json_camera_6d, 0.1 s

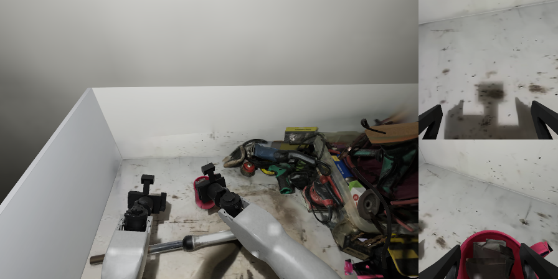R -22 164 827, -44 -22 87, 87 -34 36, 59. L -233 219 819, -8 -10 99, 99 10 9, 89. Base. Camera 836, 1 -72 -69
{"right": {"position": [-0.022, 0.164, 0.827], "rotation": [-0.216, -0.914, -0.343, 0.871, -0.339, 0.355], "gripper": 0.059}, "left": {"position": [-0.233, 0.219, 0.819], "rotation": [0.112, -0.989, -0.092, 0.991, 0.104, 0.090], "gripper": 0.089}, "base": [0.000, 0.000, 0.000]}

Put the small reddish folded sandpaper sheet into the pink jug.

{"right": {"position": [-0.022, 0.158, 0.821], "rotation": [-0.213, -0.913, -0.349, 0.871, -0.339, 0.356], "gripper": 0.059}, "left": {"position": [-0.233, 0.219, 0.819], "rotation": [0.112, -0.989, -0.093, 0.991, 0.104, 0.090], "gripper": 0.089}, "base": [0.000, 0.000, 0.000]}
